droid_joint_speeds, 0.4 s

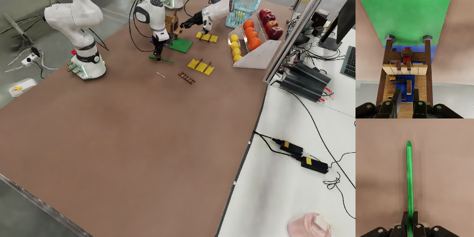R joints -50 -43 108 -146 72 138 -13, 280 -221 27, 2 0 -100, 22 -97 0, 8. L joints -29 54 -21 -67 -23 81 -47, 327 18 163, -81 -5 -58, 7 -100 -1, 22. Camera 861 -1141 862, -23 53 -82, 88 47 6

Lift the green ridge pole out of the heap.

[-0.01, 0.00, 0.00, 0.00, 0.01, -0.01, -0.01, 1.00, 0.00, 0.00, 0.00, 0.00, 0.00, 0.00, 0.00, 0.75]
